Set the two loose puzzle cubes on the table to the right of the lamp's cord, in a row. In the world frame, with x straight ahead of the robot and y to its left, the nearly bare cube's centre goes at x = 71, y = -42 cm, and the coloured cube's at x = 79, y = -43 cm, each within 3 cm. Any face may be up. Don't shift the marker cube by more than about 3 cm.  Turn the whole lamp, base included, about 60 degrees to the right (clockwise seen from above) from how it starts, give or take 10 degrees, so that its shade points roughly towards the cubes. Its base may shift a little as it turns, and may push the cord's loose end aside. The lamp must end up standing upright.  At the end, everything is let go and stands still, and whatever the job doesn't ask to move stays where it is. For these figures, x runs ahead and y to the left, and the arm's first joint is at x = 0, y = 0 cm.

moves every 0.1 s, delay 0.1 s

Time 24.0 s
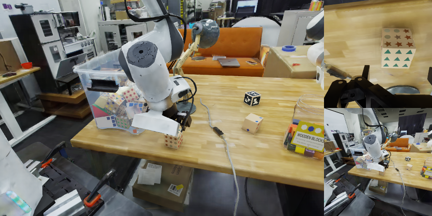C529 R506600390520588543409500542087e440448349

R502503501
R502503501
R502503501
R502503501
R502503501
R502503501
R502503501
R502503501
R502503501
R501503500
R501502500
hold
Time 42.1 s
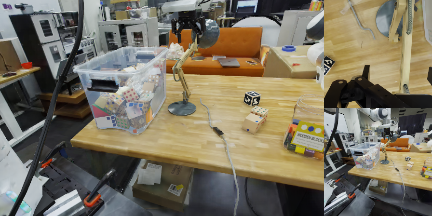C529 R530542464509599509416503554087e435466377

R482496506502498502500
R484496504502498502500
R486496503502498502500
R486496502502498502500
R486496502502498502500
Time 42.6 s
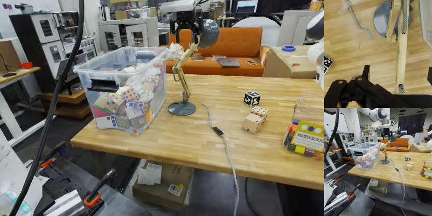C529 R528542465509599509416503554087e434466377

R487497501502498502500
R491498500
R495500499
hold
R502502500
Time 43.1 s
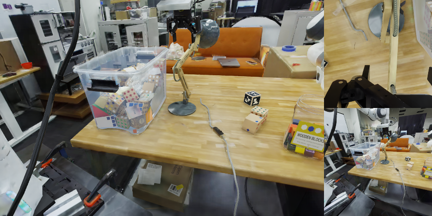C529 R524541465506599511415500553087e433464376

R503502501
R503501501
R502500502
R502500502
R502500501
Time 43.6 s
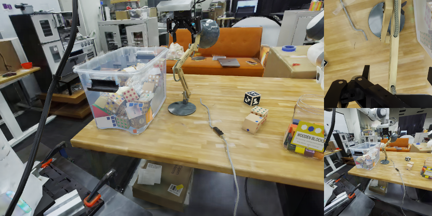C529 R525541465507599511415500552087e433464376

R502500501
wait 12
R502516502
R503528503
R503528503
R502530504500499500500
R500527505
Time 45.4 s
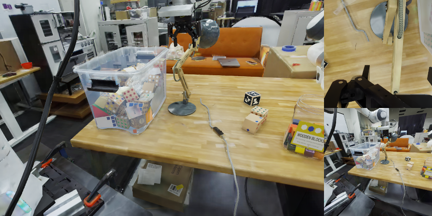C529 R526547466508599509415502552087e434466377

R498523505
R497520506503499502500
R496516505503499502500
R496513504503500502500
R496511504503500502500
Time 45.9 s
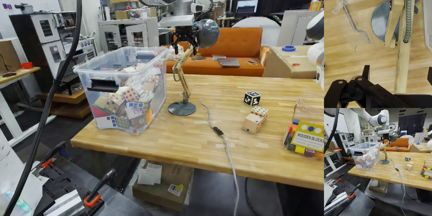C529 R527556466509599508414503551087e435469380

R496510504503500502500
R495511504503500502500
R495509503503500503500
R495507503503500503500
R495505503503500502500
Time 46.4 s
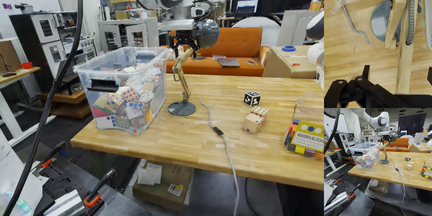C529 R527559467508599508414503551087e435471380

R496503503503500502460
R495502503503500502460
R495502503503500502460
R495502503503500502460
R495502503503500502460
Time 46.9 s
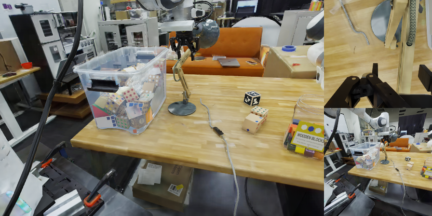C529 R527560467508599508414503551059e435471381

R495502501503500502460
R496501500502500501460
R497499499501500501465
R497497498500500501475
R497496499500500501484
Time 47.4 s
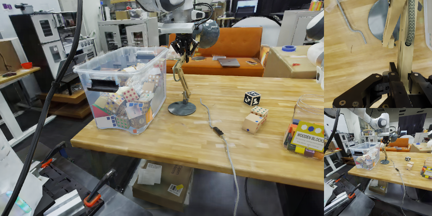C529 R527561468507599511414501551014e436471380

R497496499500500501486
R497496499500500501486
R499492498500500501486
R501487497
R504484497
R506481496
R508480496500504500490
R510480496500508500490
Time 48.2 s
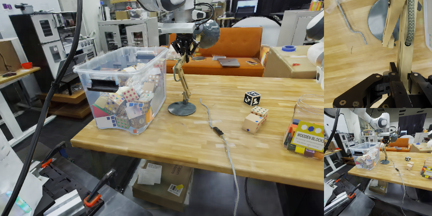C529 R527561467506599511414500551014e436471380

R512480497500515500490
R512480498500522499490
R512480499500525499490
R511481499500527498490
R510482500499527498490
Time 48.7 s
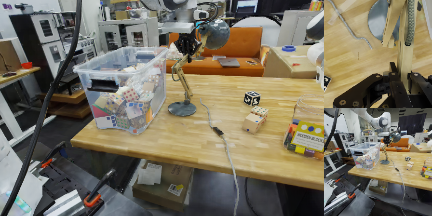C529 R530560464506599510426498567014e437471380

R510483500499528497490
R509486500499528497490
R509487501499528497490
R508488500498528497490
R506488500498528497490
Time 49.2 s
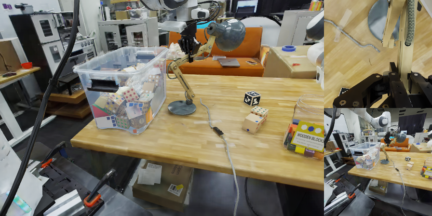C529 R531560462508599507451498587014e436471380

R505487500498528497490
R504486501499528497490
R503485501499528496490
R502485501498528496490
R502485501498524496490
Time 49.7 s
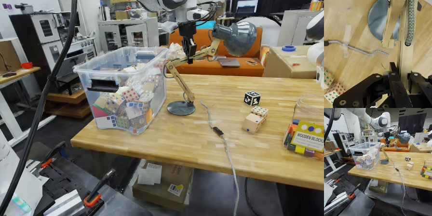C529 R531561460509600503483499599014e434472382

R503485501498521497490
R505485503499514497490
R506484503499509497490
R506484504499505496490
R506484505498503496490
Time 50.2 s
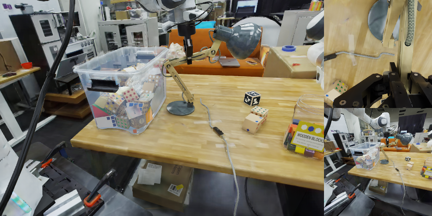C529 R530561459509600501501499600014e432473383

R505485505498503496490
R505484506499503496490
R505486506499502497490
R504489506
R504494504
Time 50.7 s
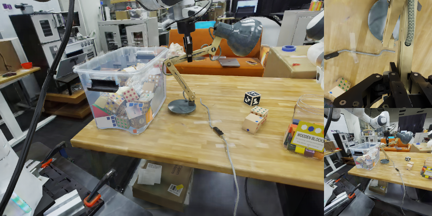C529 R531558459512599500504500600014e431473383

R504499502
R503502500
R502503499
R501502499
hold
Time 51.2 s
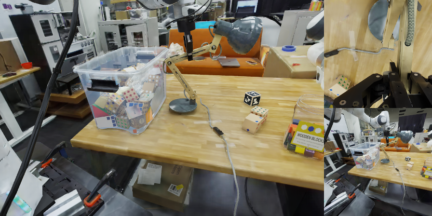C529 R531557460513599499504501600014e431474384

R501498500
R501498500
hold
hold
R498500501
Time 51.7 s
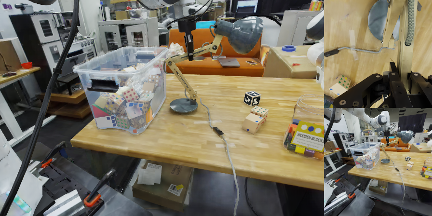C529 R532557460513599499505501600014e432474384

R497500501
R497500501
R497505501
R498510500
R499512500
R500514499
R502512498
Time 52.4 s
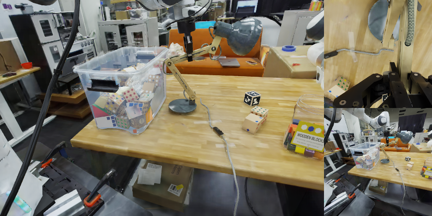C529 R531558460512599499504501600014e432474384

R502510498
R503507499501500498540
R503506499501500498540
R503505499501500498540
R500508497500500499540
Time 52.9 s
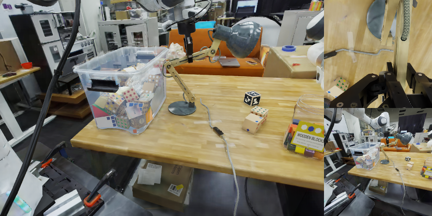C529 R531559461512599500504500600028e432475385

R500514495499500500540
R500517494498500500540
R498506494498500500535
R497493496499500500526
R495474498499499499517
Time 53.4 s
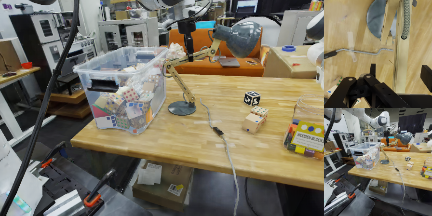C529 R532558460512599500505500600075e432474384

R493458499499499499508
R490450498
R488448496
R490464494
R493480493497501500500
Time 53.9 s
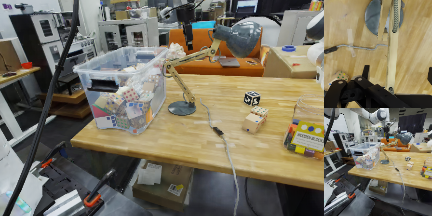C529 R530545462513599502503497600087e431470382

R496493493496501500500
R497500493496501500500
R497501493496501500500
R497501494496501500500
R498500495497501500500
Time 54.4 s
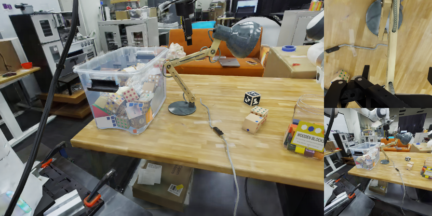C529 R529542461512599502503498600087e430468381

R498499498
hold
hold
hold
hold
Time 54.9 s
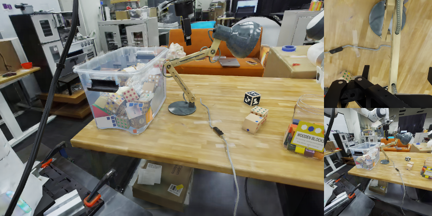C529 R529542460512599499504500600087e430468381

hold
hold
hold
hold
hold
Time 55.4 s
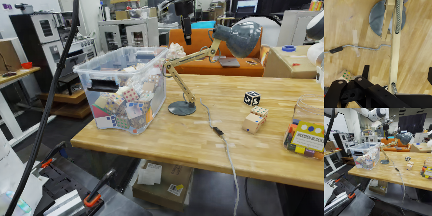C529 R529541460512599499504500600087e430468381

hold
hold
hold
hold
hold
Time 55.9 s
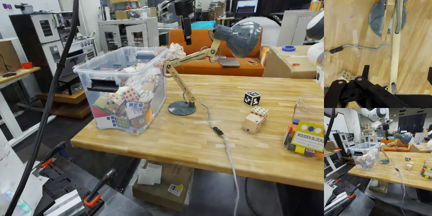C529 R529541460512599499504500600087e430468381

hold
hold
hold
hold
hold
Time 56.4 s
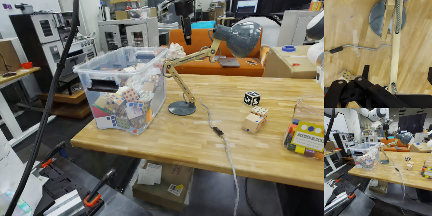C529 R529541460512599499504500600087e430468381

done
